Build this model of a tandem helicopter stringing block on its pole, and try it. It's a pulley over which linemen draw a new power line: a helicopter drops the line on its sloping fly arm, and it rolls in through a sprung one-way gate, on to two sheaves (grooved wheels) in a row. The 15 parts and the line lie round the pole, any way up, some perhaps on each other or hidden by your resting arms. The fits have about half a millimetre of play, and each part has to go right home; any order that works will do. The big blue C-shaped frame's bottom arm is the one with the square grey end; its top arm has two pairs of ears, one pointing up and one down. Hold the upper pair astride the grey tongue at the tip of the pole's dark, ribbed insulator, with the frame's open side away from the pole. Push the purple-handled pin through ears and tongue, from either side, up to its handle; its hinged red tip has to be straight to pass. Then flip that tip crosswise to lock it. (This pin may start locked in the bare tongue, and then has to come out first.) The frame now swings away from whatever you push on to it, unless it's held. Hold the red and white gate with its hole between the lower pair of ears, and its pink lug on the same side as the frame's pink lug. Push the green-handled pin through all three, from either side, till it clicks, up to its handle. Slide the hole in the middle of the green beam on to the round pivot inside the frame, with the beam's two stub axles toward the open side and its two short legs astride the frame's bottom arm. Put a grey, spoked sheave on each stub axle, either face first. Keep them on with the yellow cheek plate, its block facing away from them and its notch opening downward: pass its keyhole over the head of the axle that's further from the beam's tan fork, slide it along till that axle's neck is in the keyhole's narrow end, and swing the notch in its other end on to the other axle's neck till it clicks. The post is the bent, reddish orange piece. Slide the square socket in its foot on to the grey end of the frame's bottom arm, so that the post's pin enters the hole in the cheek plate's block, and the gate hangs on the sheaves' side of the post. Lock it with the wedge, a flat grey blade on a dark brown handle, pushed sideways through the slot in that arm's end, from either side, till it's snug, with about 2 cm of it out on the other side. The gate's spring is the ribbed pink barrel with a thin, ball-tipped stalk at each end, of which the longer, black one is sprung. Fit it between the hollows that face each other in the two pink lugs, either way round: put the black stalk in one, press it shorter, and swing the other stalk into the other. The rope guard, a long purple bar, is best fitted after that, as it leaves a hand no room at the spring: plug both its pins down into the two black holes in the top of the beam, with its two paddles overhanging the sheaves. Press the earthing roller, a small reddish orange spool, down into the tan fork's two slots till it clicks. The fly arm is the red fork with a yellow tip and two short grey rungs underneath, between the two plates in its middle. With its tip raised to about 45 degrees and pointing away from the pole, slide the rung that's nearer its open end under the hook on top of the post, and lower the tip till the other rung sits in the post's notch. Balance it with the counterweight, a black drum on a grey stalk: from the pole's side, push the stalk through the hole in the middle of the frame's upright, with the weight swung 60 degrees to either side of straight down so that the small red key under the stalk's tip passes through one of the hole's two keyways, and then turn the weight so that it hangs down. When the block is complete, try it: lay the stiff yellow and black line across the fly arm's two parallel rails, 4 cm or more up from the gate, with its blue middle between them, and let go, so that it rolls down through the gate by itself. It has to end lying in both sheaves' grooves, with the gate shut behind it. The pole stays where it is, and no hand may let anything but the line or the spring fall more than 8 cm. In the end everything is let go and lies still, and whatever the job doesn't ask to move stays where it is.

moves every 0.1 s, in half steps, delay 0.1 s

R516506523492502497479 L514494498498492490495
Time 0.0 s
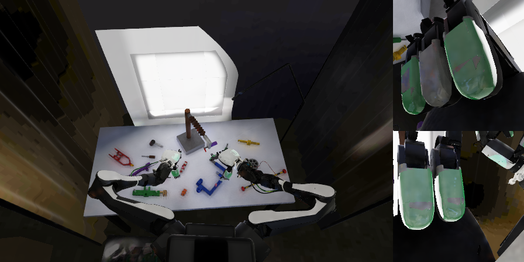C556 R530781381421556475541519411096 L475796391554584503503494600097

R534514549482502494479 L523486503498482479495
R535510557485504495487 L526486504500482478500
R532494565485502500474 L529484501497480477494
R528486566478498505477 L532482499495476474495
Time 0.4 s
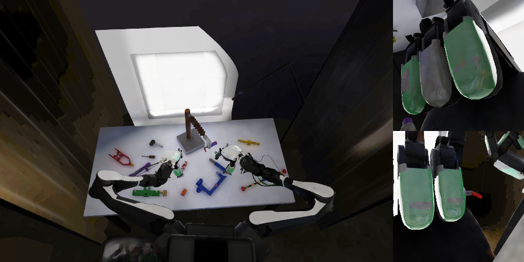C556 R536784388422556470541508409074 L479794391563577508491497600094

R524466568479492513471 L535478500496474469493
R521450569482492519481 L535480500494474470494
R511434558487488525491 L530480500493476473492
R507428552491486525500 L530480500495478472494
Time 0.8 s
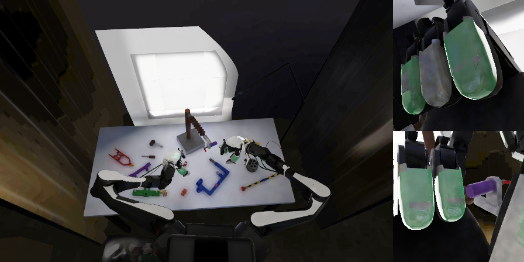C556 R541778398420544458545498411043 L485790390575564517474506596087

R502446536495490519500 L518486501497484482500
R499472522499496509500 L517486499494484481494
R497490508 L522480501493478473494
R496496500 L524476501492476471491
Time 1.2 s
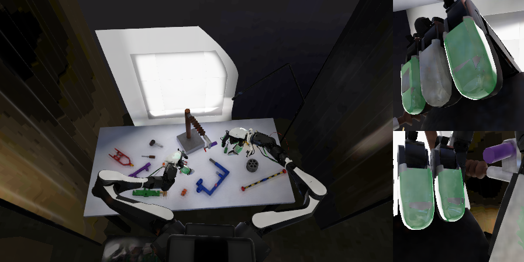C556 R542770404418534454550500413042 L490787390583551524463516592081

L526478500489476470493
L526476500489476470491
L524476501489476470494
L524474501489476470491
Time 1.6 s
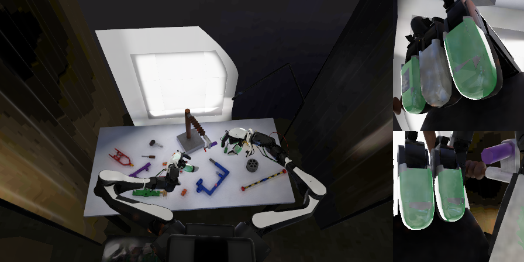C556 R542770404419534453550500413042 L495783389587535535454532582072

L522474501489478470493
L522474501489478470491
L520474502489478470493
L520472502489478470491
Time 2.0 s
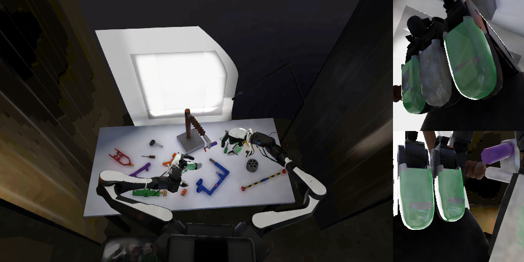C556 R542770404419534453550500413042 L500778389586519547450550571062

L520472502489478468493
L520470500489478468490
L518472501488480471493
L519470503488480471490
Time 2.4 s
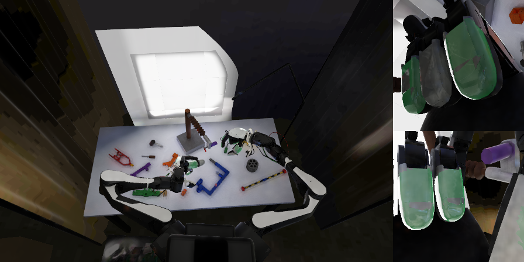C556 R542770404419534453550500413042 L504773389581505559454567558052

L517468504489480468492
L519468503489480468490
L517470504487480469493
L518468501487482469495
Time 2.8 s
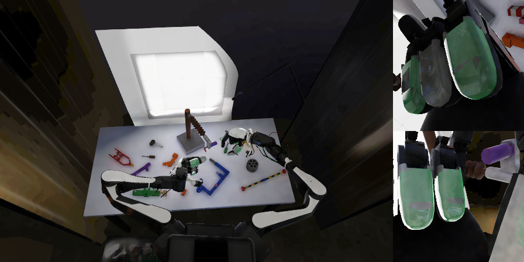C556 R542770404419534453550500413042 L508767389571493570464582544042

L516468502487482469500
L516468502485480469500
L516468502485480469500
L517468499487482473500
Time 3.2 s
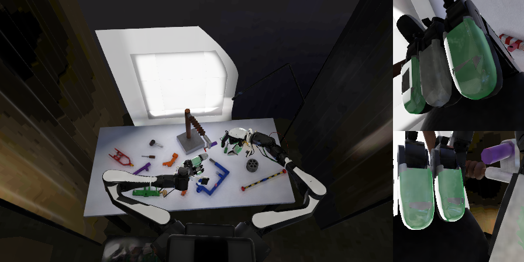C556 R542770404419534453550500413042 L511761389558487580479593530039

L514474496488486477500
L510478498490488482500
L506484500492490486500
L506484500493492488500
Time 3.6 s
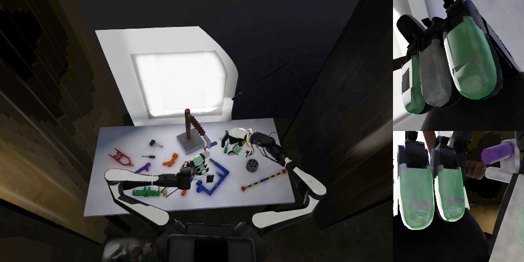C556 R542770404419534453550500413042 L514756388548486587491598520039

L506486498491492489500
L504486498491490489500
L504486500493490490500
L503490501496494495500
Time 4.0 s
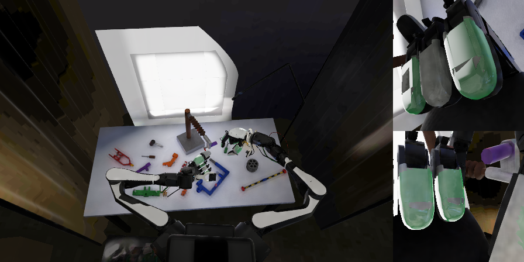C556 R542770404419534453550500413042 L515754387542488590499599514039

L501496502
L497498503
L496500506
L496500506
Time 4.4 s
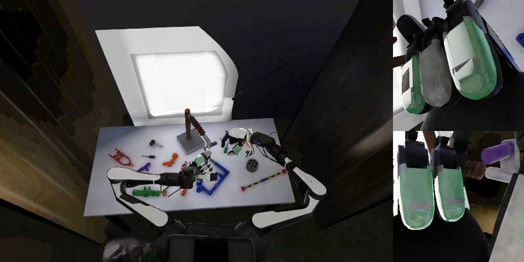C556 R542770404419534453550500413042 L516753386541489590500599512039

L496500506
L495500504
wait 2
R486478513499498503500
R470454526498498505500
R465448530501498508500
R454444530504496509500
R449442528499496509500
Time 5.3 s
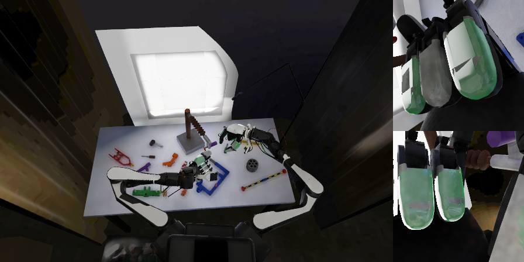C556 R538764407418531452550499413042 L516753386541489590500599512039

R454450524500496506500
R444474502502496504500
R435498480
R443508472 L504510509496498500486
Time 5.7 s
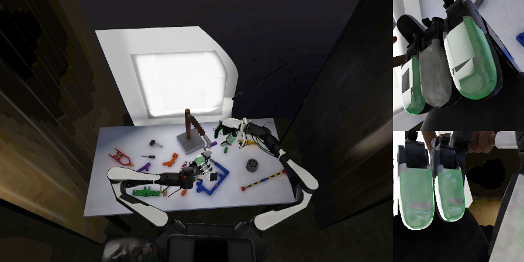C556 R530757410417527452550500413042 L516753386541489590500599512039

R456512473 L507520517491494499486
R477508486502498499486 L510522524488492498477
R491504495502500499486 L514522522487494499483
R498502501501500502484 L512522523487494499480
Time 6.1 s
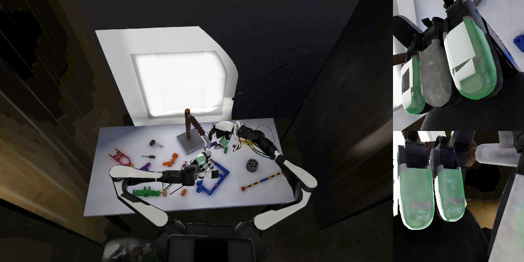C556 R523758406418528450552500414035 L517755389537494593500600506018

R500500500501500502490 L510522524488496498487
R501500502498500501484 L499512529496498500500
R501500502500500500487 L489504531
R501500502500500500485 L483500527
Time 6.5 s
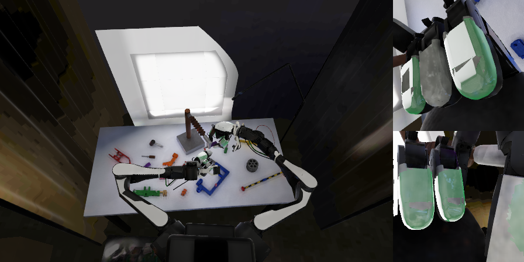C556 R522759406418527450552501415018 L519758394536499593501600501000

R501500502500500500486 L482500525
R503496501504504494486 L485502511
R504494500509506485490 L487502499
R503494503512502486490 L487502490
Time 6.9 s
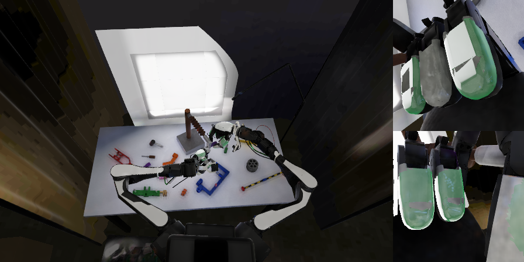C556 R523759406417529452550499414018 L516758397535499594500600501000

R501494502507498495490 L487502490
L486502493
L485502495
L481502497
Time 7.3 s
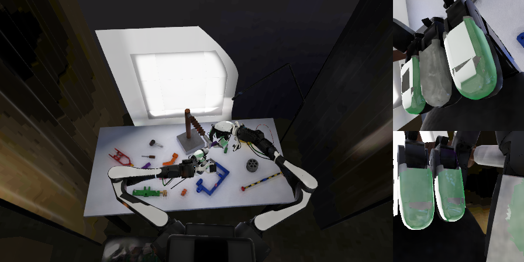C556 R523758406419534453550500413018 L514758396535499594501600501000

L481502497
L481502501
L481502506
L482502508
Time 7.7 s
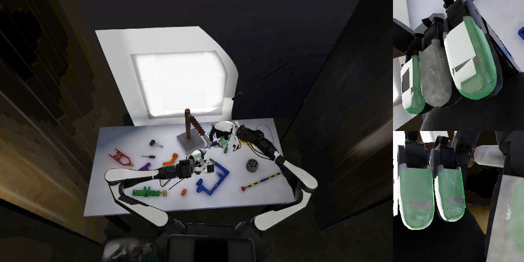C556 R523758406419534453550500413018 L511758396536499593501600501000

L482502508
L496502491
L509502475
L516494467503504501514
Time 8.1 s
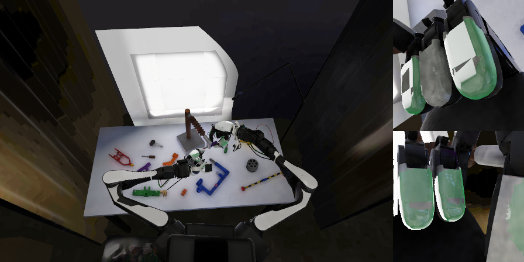C556 R523758406419534453550500413018 L509758396534499594501600501000

L516488467508508503512
L512486471512506502522
L509488475509506501519
L509492479507506501514
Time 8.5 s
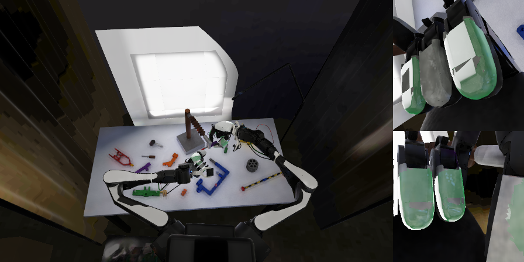C556 R523758406419534453550500413018 L511756391536494593501600507011

L503496488503502501509
L504496490503502501519
L505494487504502500518
L505494485504504500514
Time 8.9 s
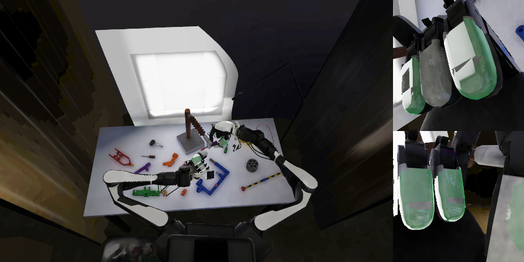C556 R523758406419534453550500413018 L512755388538491592500600510024

L506494484505504502509
L504496490504502500506
L501498493503502501505
L502502495500502500505
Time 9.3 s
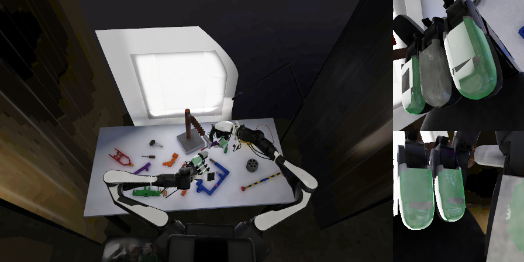C556 R523758406419534453550500413018 L512753386539488591500599513030

hold
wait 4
R508500503 L511520480490502491500
R515500509 L523540462481502482500
R515500511 L527544456480504483500
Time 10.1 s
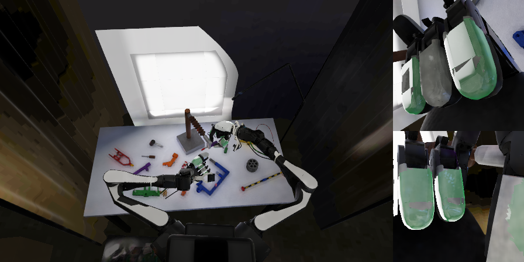C556 R524758407419534452551500414018 L514755384539490592505599509031

R520500511 L527544456478502479500
R523500512 L525546457474498474500
R526500515 L524552459471496473500
R526500515 L521550467471492473500
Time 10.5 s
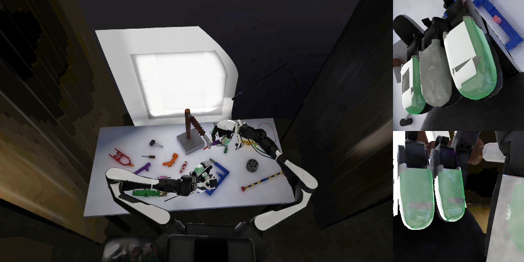C556 R527758408419534452551500414018 L518764377536499593522597493031

R526500515 L519546477472492475500
R526500515 L518544481472490475500
R526500515 L515540494474486474500
R525500513 L516542497474486474500
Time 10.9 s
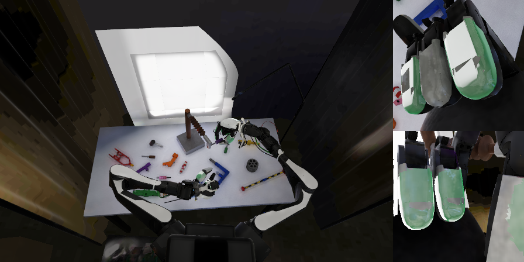C556 R531758411419535452551500414018 L521773372529512595541588477031

R523498512 L516542502474486474500
R521498513 L515542505476486473500
R523498514 L515542511476486473500
R527496517 L514546513474488474500
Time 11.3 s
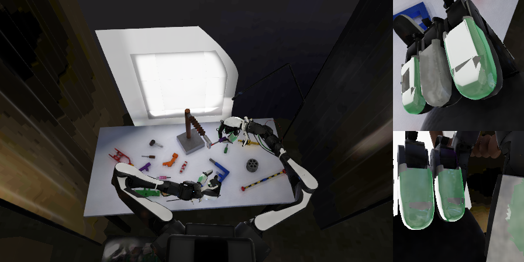C556 R536759414419535453550500414018 L524780372521525595560573468031

R529496518 L517546519474488474500
R527496519 L516548523474486474500
R515496511 L520548526472488475500
R503496503 L523550525473492477500
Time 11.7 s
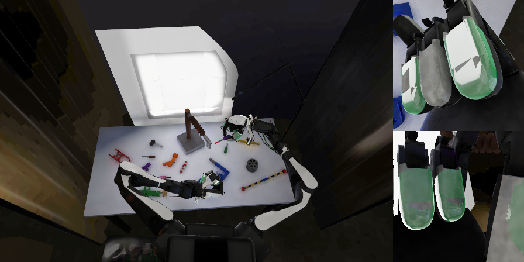C556 R542759417419536453550500413018 L527789376518540590576553462031

R495496498 L526550530471494478500
R495496498 L527550532471496478500
R495496498 L527548534467498479500
R495496498 L527544534468502481500
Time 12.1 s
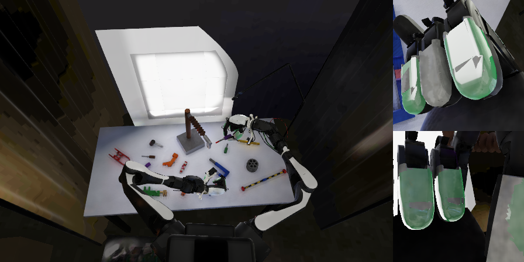C556 R543759418419535453550500413018 L531798380522556580585530456031

R496498500 L519528525481504491500
L517520525485506495500
L516522523476506495500
L518516523481508495500
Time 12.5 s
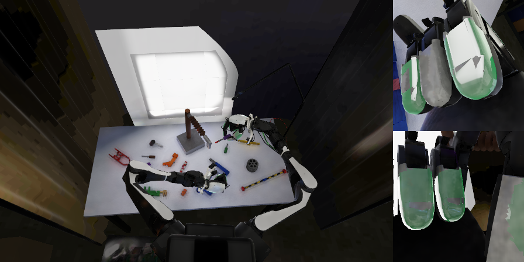C556 R542758417419535453550500413018 L535805384527569567585515450031

L511514526476508499500
L507512523471510504500
L507502521484508503500
L504498520481508506500
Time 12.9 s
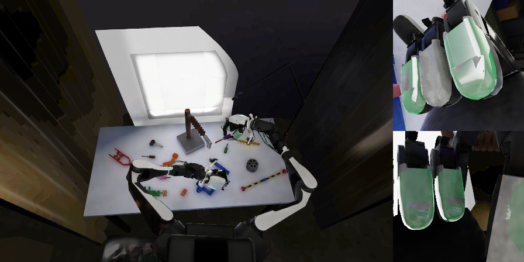C556 R542758417419535453550500413018 L536809387530580551582506443031

L502500514470510511500
L500490520474512511500
L497486519481508510500
L495484515483508511500
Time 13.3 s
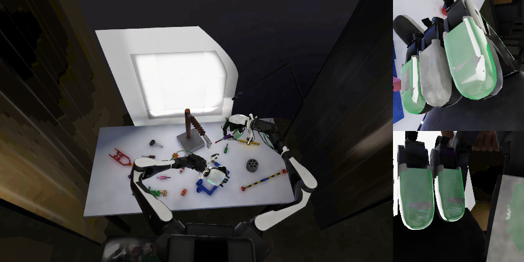C556 R542758417419535453550500413018 L535809388526591533578500438031

L498488510488506507500
L502492510
L502498506
hold
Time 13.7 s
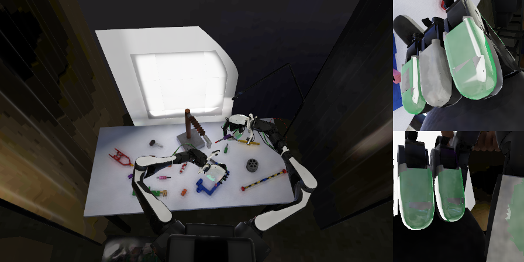C556 R542758417419535453550500413018 L535807389523594526576499435031

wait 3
L501516478
L500532452
L497538442500500500500
L501550452
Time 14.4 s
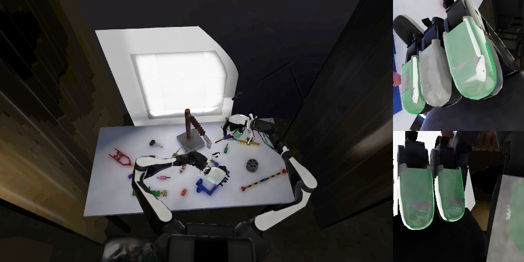C556 R542758417419535453550500413018 L535810386523594527576500436031

L505556472
L503544486
L505536496
L506532504
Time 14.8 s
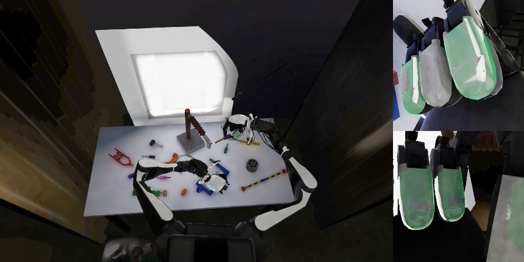C556 R542758417419535453550500413018 L536819380523594526576499435031

L504522505500500500491
L501512502501500502491
L500506500500500500488
L500504500500500500490
